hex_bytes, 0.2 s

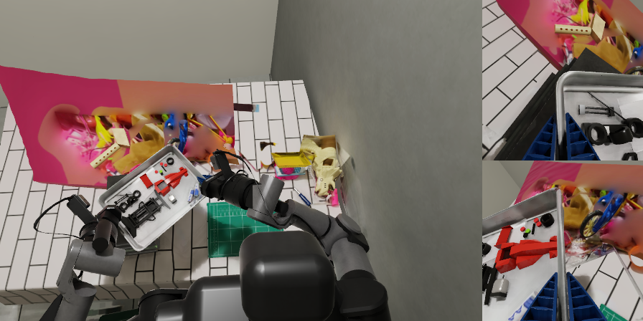R -133 981 405, -70 54 46, 70 37 61, 9. L -420 986 295, -30 72 62, 73 -25 64, 9. Camera 1285, 0 90 43, 100 0 0

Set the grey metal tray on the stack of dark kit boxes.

80C79186583C7E47E5FFF81F76D7EB84980F7CAFFF
